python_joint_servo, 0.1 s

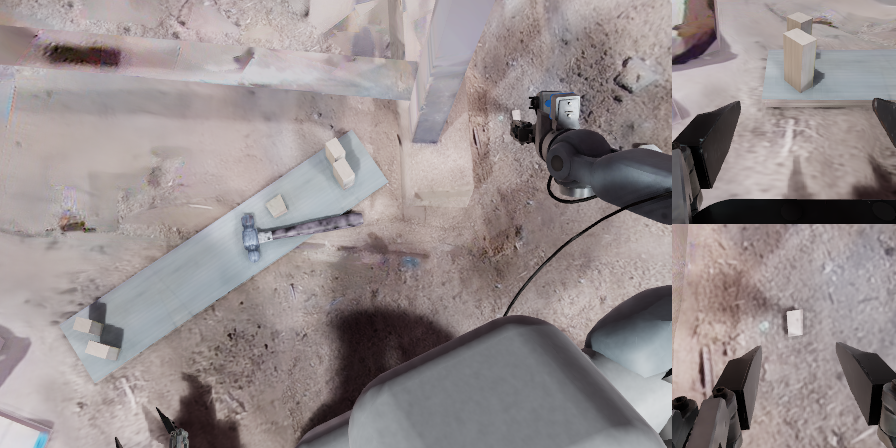R joints -47 28 -33 78 97 -3 26, 426 -497 77, 50 -19 -85, -37 -93 0, 51. L joints 114 -69 -32 -85 -28 -34 -4, 210 404 133, 91 18 -37, 19 -98 0, 83. Camera 113 70 1455, 20 -9 -97, -43 -91 0
right.servo_j([-0.817, 0.493, -0.573, 1.356, 1.690, -0.058, 0.449])
right.gripper.move(0.051)
left.servo_j([1.990, -1.202, -0.558, -1.491, -0.483, -0.589, -0.065])
left.gripper.move(0.083)

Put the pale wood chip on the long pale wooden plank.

right.servo_j([-0.815, 0.499, -0.573, 1.349, 1.687, -0.059, 0.446])
